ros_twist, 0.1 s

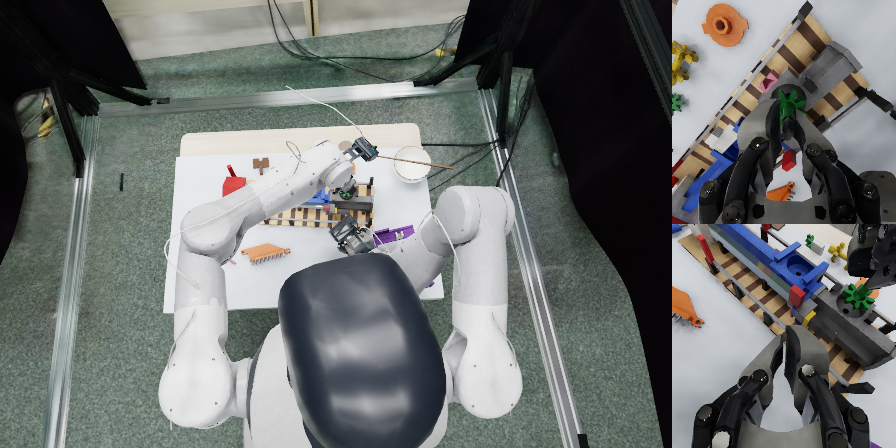R 396 -16 115, 74 53 -41, 61 -79 8, 0. L 518 -48 118, 20 -23 -95, -78 -62 -2, 10. Camera 9 16 1235, 33 -2 -94, -5 -100 0

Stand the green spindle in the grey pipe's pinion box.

right_twist: {linear: {x: 0.000, y: 0.000, z: 0.000}, angular: {x: 0.00, y: 0.00, z: 0.00}}
right_gripper: {position: 0.000}
left_twist: {linear: {x: 0.003, y: -0.001, z: -0.024}, angular: {x: 0.00, y: 0.00, z: 0.00}}
left_gripper: {position: 0.000}
